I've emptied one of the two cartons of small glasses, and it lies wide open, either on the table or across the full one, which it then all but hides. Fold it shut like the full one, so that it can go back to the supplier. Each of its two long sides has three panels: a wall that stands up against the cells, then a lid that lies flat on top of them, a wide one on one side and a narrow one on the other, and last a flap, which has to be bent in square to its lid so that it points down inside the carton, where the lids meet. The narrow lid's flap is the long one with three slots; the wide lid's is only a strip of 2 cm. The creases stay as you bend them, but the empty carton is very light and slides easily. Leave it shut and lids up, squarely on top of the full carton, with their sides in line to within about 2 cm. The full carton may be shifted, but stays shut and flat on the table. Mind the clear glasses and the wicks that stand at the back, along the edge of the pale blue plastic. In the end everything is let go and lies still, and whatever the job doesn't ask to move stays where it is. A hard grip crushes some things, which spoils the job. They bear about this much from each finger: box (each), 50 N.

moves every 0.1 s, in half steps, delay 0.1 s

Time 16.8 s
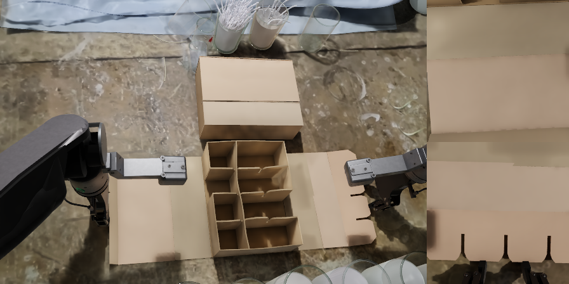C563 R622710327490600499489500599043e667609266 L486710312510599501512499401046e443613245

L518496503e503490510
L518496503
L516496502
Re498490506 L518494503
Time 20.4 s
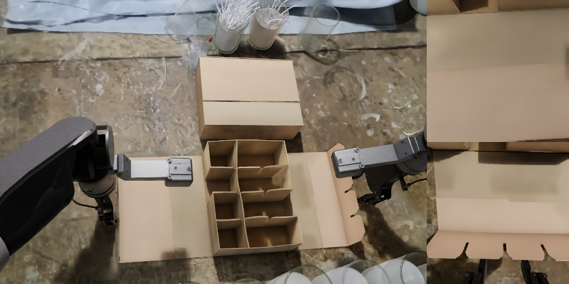C563 R610698326490599499489500599043e666604270 L489712313512599501510500401046e444613247

R475498496
R475500496
R486500499
R494500498
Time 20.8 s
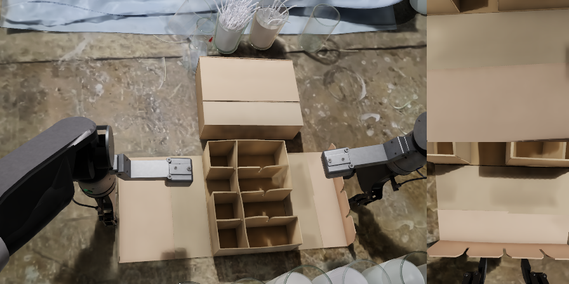C563 R605698326490599499489500599043e664604271 L489712313512599501510500401046e444613247

R507508500
R516516502
R519516502
R517520498
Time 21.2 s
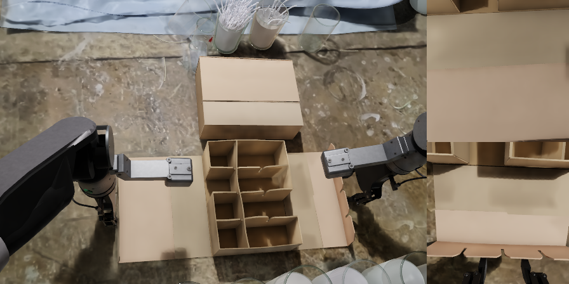C563 R606699326489599499488499599043e664604271 L489712313512599501510500401046e444613247

R512522497
R512524497
R510520497e496498505
R505518496e495498506
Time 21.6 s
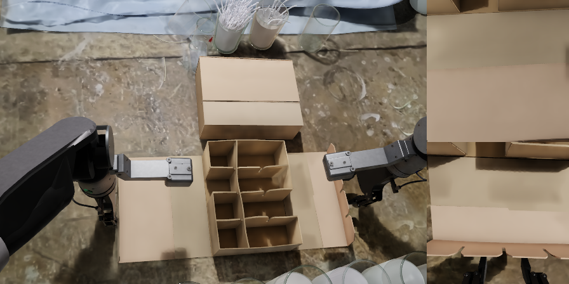C563 R608703326489599499488499599043e664605271 L489712313512599501511500401046e444613247

R503514500
R500514503
R503516500
R504516495
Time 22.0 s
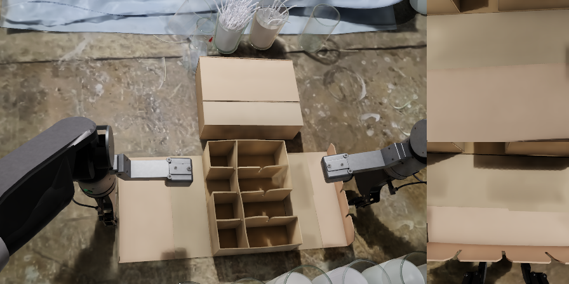C563 R608705326490599500488499599043e663605272 L489712313512599501511500401046e444613247

R502512497
R502512497
R502512497
R502512497
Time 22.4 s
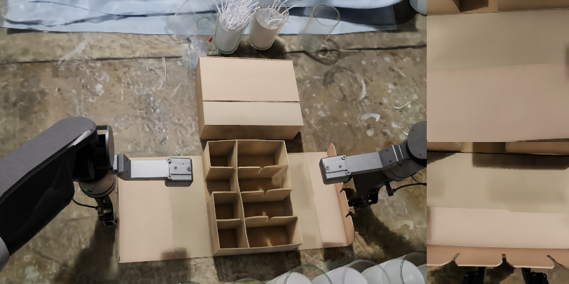C563 R608707326490599500488499599043e663606272 L489712313512599501511500401046e444613247

R502512497
R502510497
R502510497
R502510497
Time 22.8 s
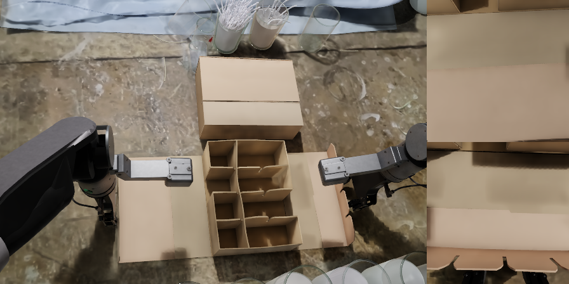C563 R608708326490599500488499599043e663606272 L489712313512599501511500401046e444613247

R502512497
R501512496
R501510496
R501510496
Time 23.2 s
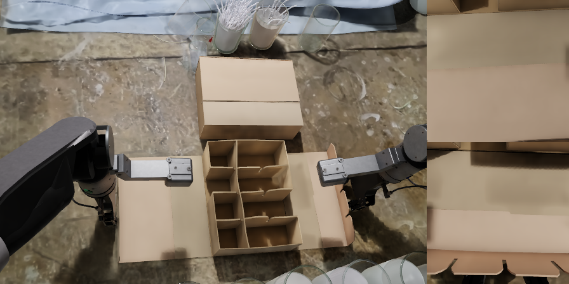C563 R608710326490599500488499599043e662607273 L489712313512599501511500401046e444613247

R501510498
R500510497
R501510496
R502508497
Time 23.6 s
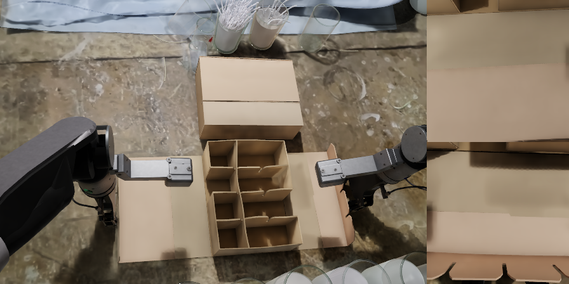C563 R608711326490599500488499599043e662607273 L489712313512599501511500401046e444613247

R502506497
R502504497
R502504497
R502502497
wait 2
R497502498
R492502497 L501500498
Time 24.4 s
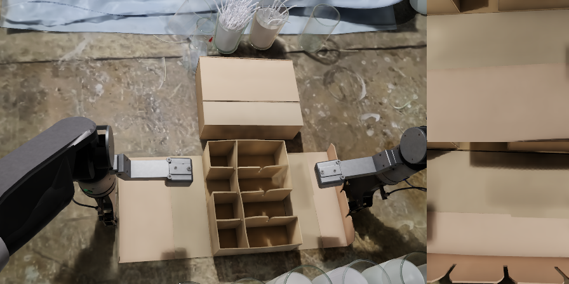C563 R608711326490599499489499599043e662608273 L489712313512599501511500401046e444613247

R494498498 L501496498
R493492500 L502492501
R493486500 L503486502
R494480501 L505480504
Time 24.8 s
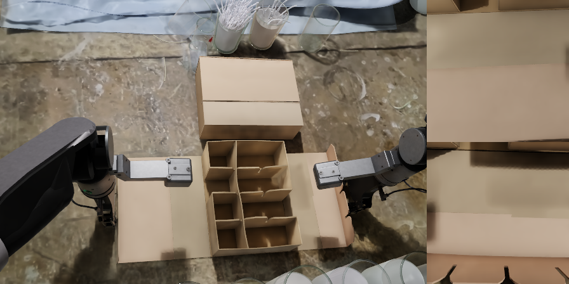C563 R607711325490600499489500599043e662608273 L489712312511599501511499401046e444613247

R493476502 L508474503
R492476504 L509470504
R488474503 L511470506
R486474505 L512470507
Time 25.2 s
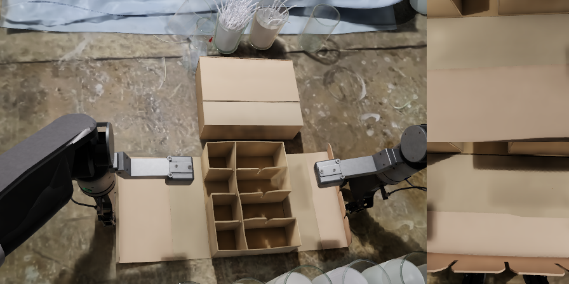C563 R607708325490600498489500599043e662607273 L489708312511599500511499401046e443611247

R491482506501500508500 L507480508503500492500
R498492506499500514500 L502492507504500485500
R505498506501500516500 L499500504503500482500
R509500504500500513500 L498500503502500487500
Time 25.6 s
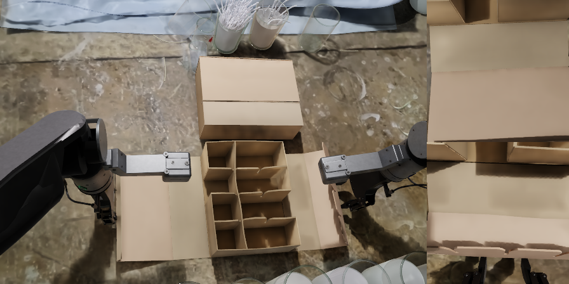C563 R605706325484599498488500599043e664606272 L489706312517599501511500401046e442611245

R506502502499502512512 L499502504502500487510
R502504504499502514512 L504502505502500484510
R500506503499500514508 L502504504502498484507
R503506502499502514500 L504502505504498485500
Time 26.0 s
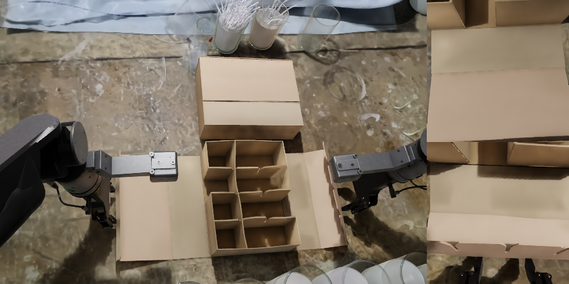C563 R605707325474597497488500599053e665607269 L489708312527596502511499401054e440612242

R500504503498502513500 L504500505504500485500
R499504502498500509500 L505498506501500488500
R498504503500500510510 L506500505501500488510
R494502501499500514510 L508500506504500485510
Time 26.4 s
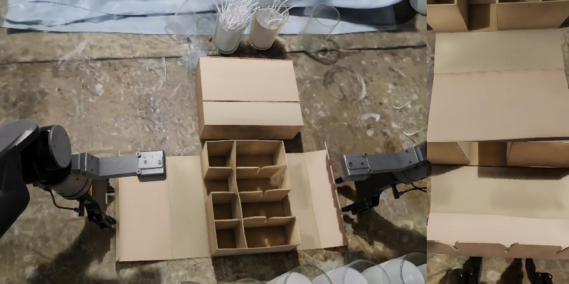C563 R606708326467594496489500599056e666608268 L489709312535594503511499401056e440613240

R496504499498500519506 L509500504503500482507
R494504498498500519500 L510500503503500480500
R494504498498500513500 L510500503502500484500
R491502498497500518507 L513498502502500481506
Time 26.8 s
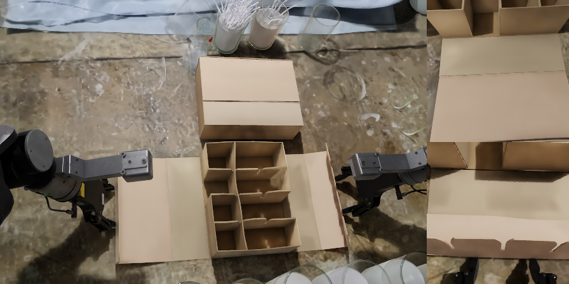C563 R606709326456590496489499599063e667609267 L489710312545589505511500401064e439615238

R487502498497500523507 L516496505504502475506
R485504496496500525500 L518496506503502472500
R486502495497498518500 L516498505503500482500
R488500496500498507500 L516496505502500491500
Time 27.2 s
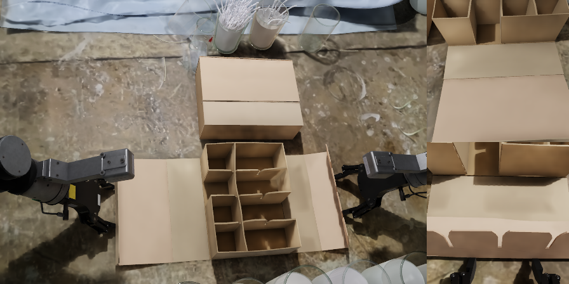C563 R606709326444583495490499599070e666611266 L489711313556582506512499401070e440617237

R487498498 L518492503
R487498498 L518490506
R487496498 L518490506
R487496498 L518490506
R487496498 L518490506
R487496498 L518490506
R487496498 L516490505
R487496498 L516490505
R487496498 L516492505
R487496498 L516492505
R487496498 L516490505
R487496498 L516490505
R487496498 L516492505
R487496498 L516492505
R487496498 L516490505
R487496498 L516490505
R490498497 L512492504
R494498498 L509494504
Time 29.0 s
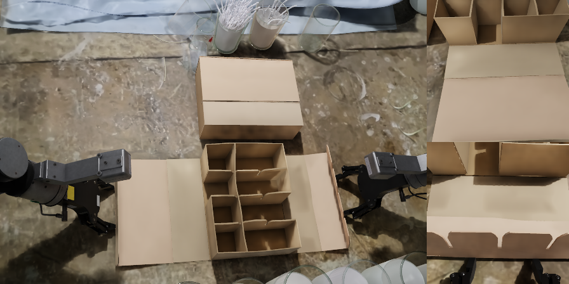C563 R606710326444582495490499599070e666611266 L489711312557582506512499401070e440618237

R494498498 L510486503
R496498499 L512478504
R494498498 L514470505
R493498500 L512466507
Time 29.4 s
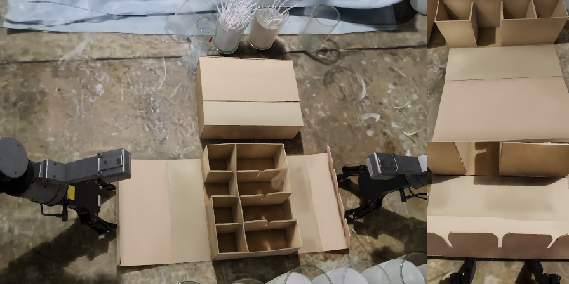C563 R606710326443582495489499599070e666612266 L490710312558581506512499401070e439617237

R491498498 L515466506
R491496498 L517466508
R493496500 L518468506
R493498500 L518470506
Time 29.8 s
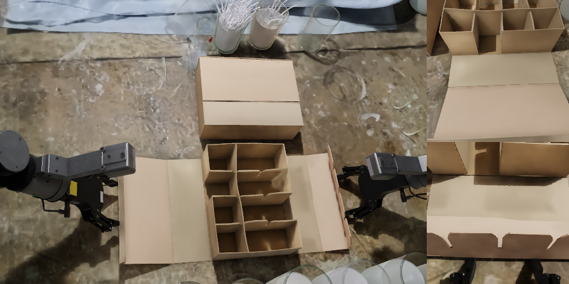C563 R606710326443582495489499599070e666612266 L491705312558581506512499401070e438615236

R493498500 L516474505
R493498500 L516478505
R496498499 L505482504
R500498500 L496482502
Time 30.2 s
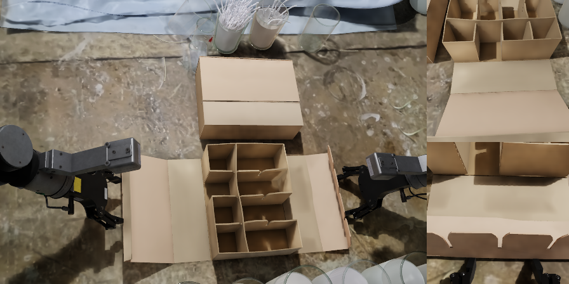C563 R606710326443582495489499599070e666612266 L493701313559581506512499401071e438614235

L486492502
R503500502 L483500502
R505500504 L479506502
R505500504 L483506500
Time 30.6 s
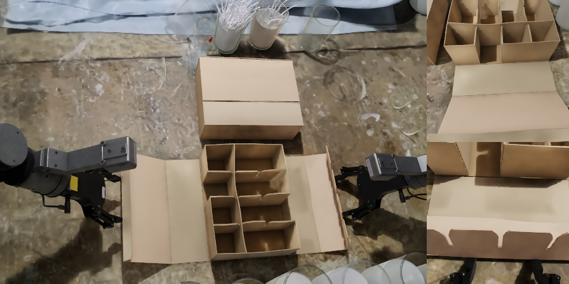C563 R605710325442581494488499599070e666612266 L492700313560580506511500401071e438614235

R504500501 L486510499
R504500501 L489512502
L490514500
L493512500
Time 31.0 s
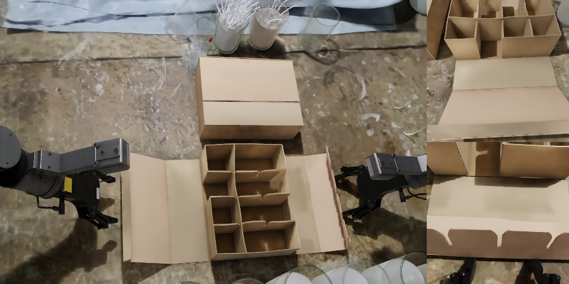C563 R605710325442581494489499599070e666612266 L490702313560580507511500401071e438614235

L493512500
L492510501
L493510500
L494506501
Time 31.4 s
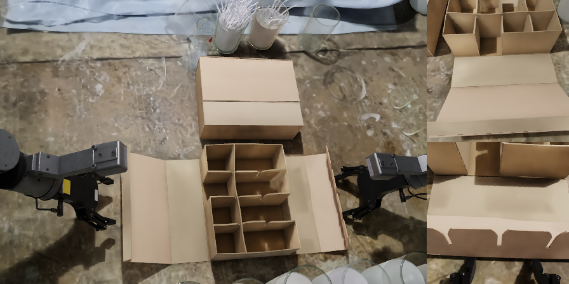C563 R605710325442581494489499599070e666612266 L489704313560580506511500401071e438615235

L497506500
L497508500
L497508500
L496508502
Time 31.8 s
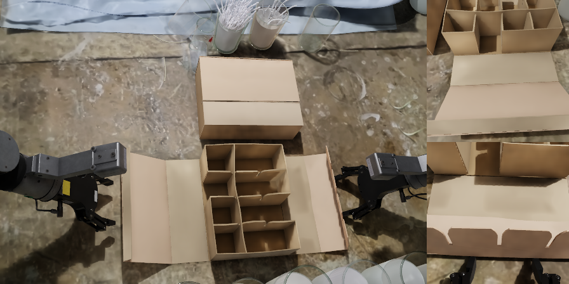C563 R606710326442581494489499599070e666612266 L489705312560580506511500401071e438615235

L498508503
L497508500
L497508500
L497508500
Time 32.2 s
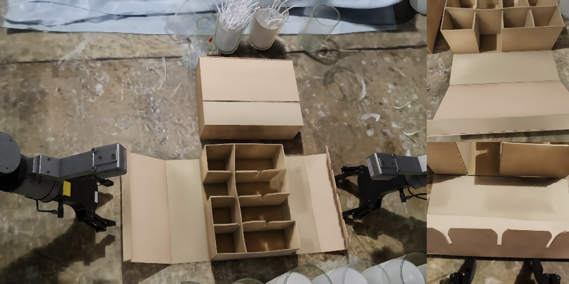C563 R606710326442581494489499599070e666612266 L489706313560580506511500401071e439616236

L497508500
L497508500
L496508502
L497506500
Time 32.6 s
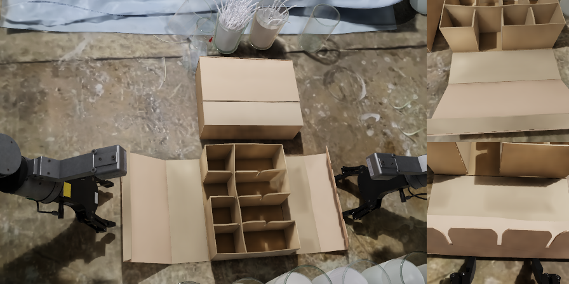C563 R606710326442581494489499599070e666612266 L489708313560580506511500401071e439616236

L497502500
hold
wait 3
R500502497 L508494499
R499504494 L518488496
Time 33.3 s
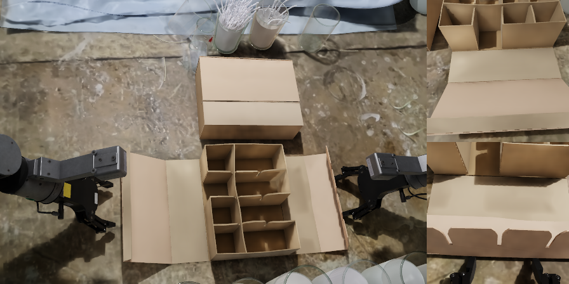C563 R606710326442581494489499599070e666612266 L489708312559580506511500401071e439617236

R499506492 L524482495
R500506487 L524480495
R500506490 L517484498
R496504492 L512484501
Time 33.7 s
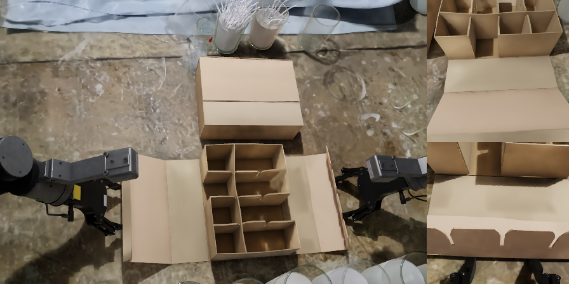C563 R605710325442581495489499599070e667612266 L493706311559580506511499401071e438616235

R492504494 L511482506
R490492493 L512474507
R491482496 L511470506
R490474497 L511468506
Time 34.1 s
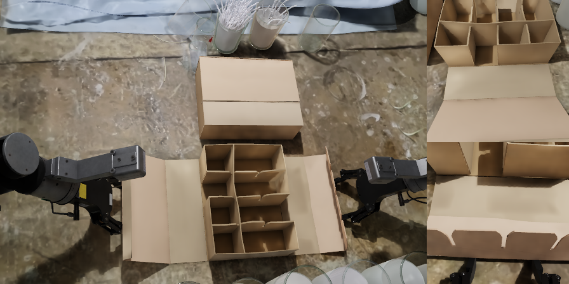C563 R605710324443582494489499599070e667611265 L496703311559581506511499401071e438615235

R488472499 L514468505
R487472500 L514468505
R487472500 L515468504
R487472500 L516468505
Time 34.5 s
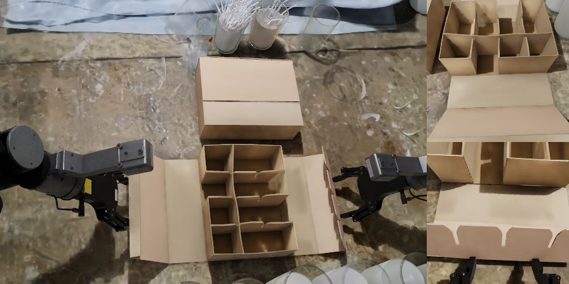C563 R603705323443582494489499599070e668609264 L498698311559581506511499401071e437613235

R484474501 L518468506
R487480500 L514474505
R486480499 L514476505
R484478498 L516474505
